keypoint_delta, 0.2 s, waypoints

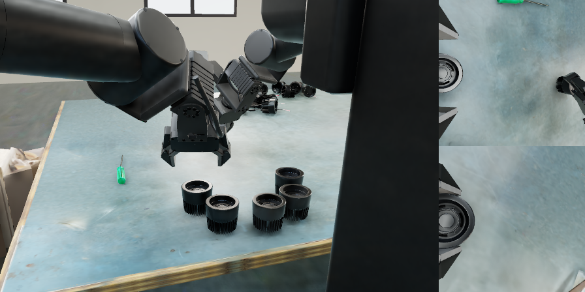R -16 329 997, -35 83 43, 77 0 64, 60. L -40 267 650, -2 79 62, 100 0 3, 79. Camera 371, 0 34 94, 100 -1 0

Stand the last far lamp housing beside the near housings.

R499500499510499509488500491 L500500500504500500495500500
